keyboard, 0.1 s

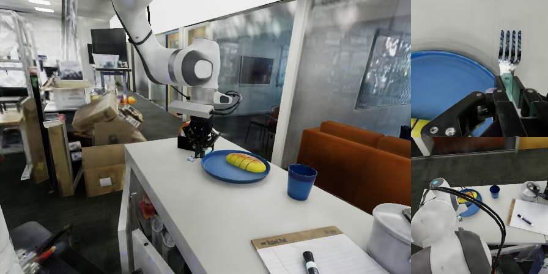R -5 284 669, -1 100 -2, -87 0 50, 15. Camera 349, 2 32 95, 100 -5 0

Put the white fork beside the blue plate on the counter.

> a10 f6 w2 q3 x15
